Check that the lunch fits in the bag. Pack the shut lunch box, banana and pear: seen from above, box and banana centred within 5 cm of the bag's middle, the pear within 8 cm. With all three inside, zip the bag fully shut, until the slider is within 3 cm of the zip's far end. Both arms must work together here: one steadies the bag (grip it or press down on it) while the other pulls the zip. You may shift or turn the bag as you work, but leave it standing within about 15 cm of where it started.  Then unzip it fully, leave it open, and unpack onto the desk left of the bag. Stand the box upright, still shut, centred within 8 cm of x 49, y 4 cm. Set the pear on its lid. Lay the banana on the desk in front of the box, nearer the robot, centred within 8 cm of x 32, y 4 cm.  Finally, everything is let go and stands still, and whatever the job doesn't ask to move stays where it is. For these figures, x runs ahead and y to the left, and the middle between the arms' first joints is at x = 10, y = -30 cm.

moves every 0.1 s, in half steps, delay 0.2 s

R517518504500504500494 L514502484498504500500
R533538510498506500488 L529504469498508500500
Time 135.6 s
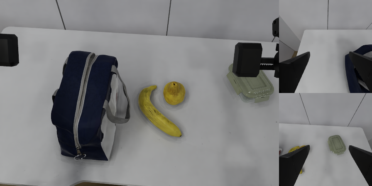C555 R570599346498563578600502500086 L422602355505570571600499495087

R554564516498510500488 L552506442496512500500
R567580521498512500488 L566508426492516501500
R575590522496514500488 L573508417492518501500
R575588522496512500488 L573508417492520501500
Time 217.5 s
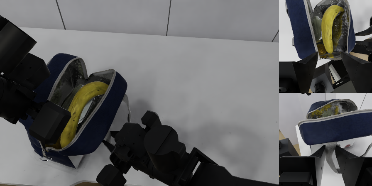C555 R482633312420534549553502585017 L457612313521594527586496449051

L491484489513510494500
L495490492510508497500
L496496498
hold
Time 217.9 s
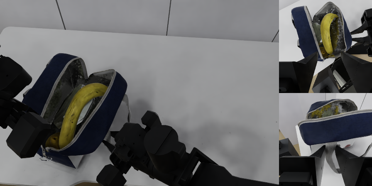C555 R482633312420534549553502585017 L455608310529589535580498440051

hold
hold
hold
hold
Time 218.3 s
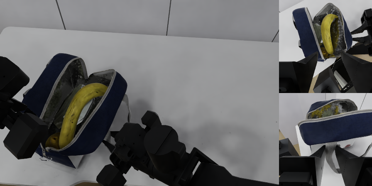C555 R482633312420534549553502585017 L454607310529589536580498440051

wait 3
R496496500 L487498491502496498500
R492492499 L474498483504492498500
R488486499500504500490 L455498471508486495500
R486484500 L441498462509482493500
R485484496500504500490 L441508462509484493500
R485488496500506500490 L450518465509486493500
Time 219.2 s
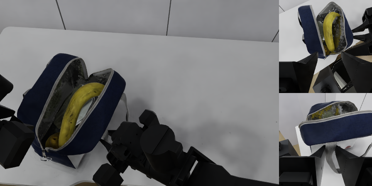C555 R480631312421534550554501584017 L448607306529586541583498444051

R485492492500506500490 L465538472510492495500
R485496488500506500490 L475550475511496495500
R486500485500508500490 L486564479511498495500
R486500485500508500490 L490570481510500495500
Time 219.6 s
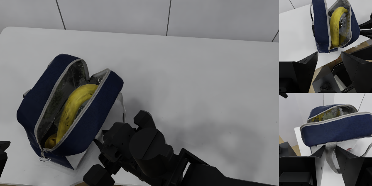C555 R478629311422534553557501582017 L439610301529582549588498452051

R487500487500508500490 L492570487508500495500
R485498488500506500490 L495570490508500495500
R487498487500506500490 L499568494508502495500
R491498491 L500568496506500495500
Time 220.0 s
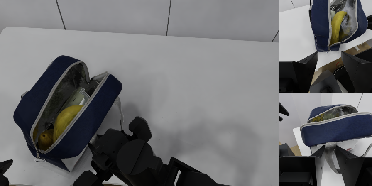C555 R475629308426534558561500579017 L436624296533576556588498452051

R493498495500504500490 L500566498
R494498497 L500564498504500498500
R496500496 L498554498
L500544498504500498500
